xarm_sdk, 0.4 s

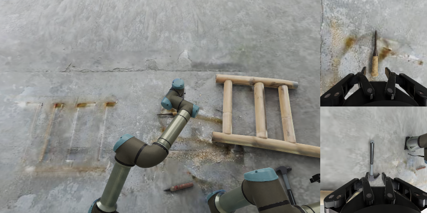R 265 -741 242, -4 28 -96, -13 95 28, 45. L 783 -21 87, 0 0 -100, 100 9 0, 66. Camera -18 -14 1530, 49 7 -87, 3 -100 -7
right.set_servo_cartesian([264.7, -741.1, 242.2, 163.5, -0.4, -172.4])
right.set_gripper_position(439)
left.set_servo_cartesian([782.5, -20.6, 87.4, -179.9, -0.1, 95.1])
left.set_gripper_position(645)

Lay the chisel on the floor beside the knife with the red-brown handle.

left.set_servo_cartesian([783.0, -16.9, 34.3, -179.9, -0.1, 95.1])
left.set_gripper_position(652)
